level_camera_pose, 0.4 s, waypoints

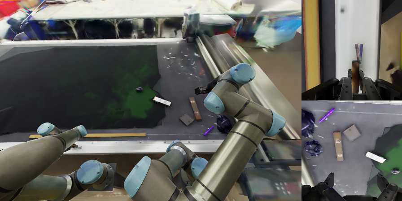R 313 551 486, -3 88 48, -100 -1 -3, 88. L -625 953 307, 0 100 0, 0 0 -100, 16. Camera 974, -1 78 62, 100 2 0
R578638372497588548400499497088 L344738327500600500500500400016

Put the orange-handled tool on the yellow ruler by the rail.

L344738327500600500500500400040
